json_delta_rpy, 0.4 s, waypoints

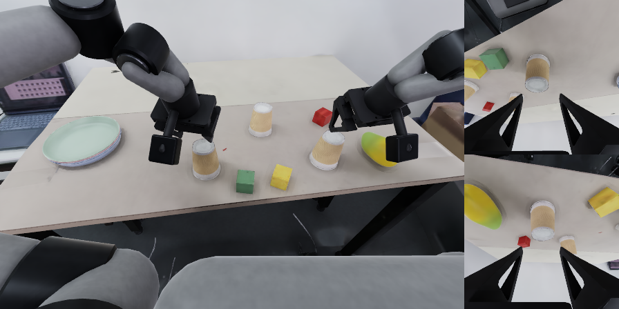R 421 -188 129, 43 11 -90, -24 97 0, 65. L 397 138 122, 28 -7 -96, 22 97 -1, 65. Base. Camera 65 61 406, 70 0 -72, 0 -100 0

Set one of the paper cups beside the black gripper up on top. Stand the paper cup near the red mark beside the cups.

{"right": {"position": {"x": 7.6, "y": 1.6, "z": -8.6}, "rotation": {"roll": -0.1, "pitch": 1.0, "yaw": 0.1}, "grip": 0.73}, "left": {"position": {"x": 2.7, "y": -11.6, "z": 0.1}, "rotation": {"roll": 0.8, "pitch": 0.1, "yaw": -1.8}, "grip": 0.73}, "base": {"forward": -0.2, "left": 0.1, "turn_left": 0.0}}
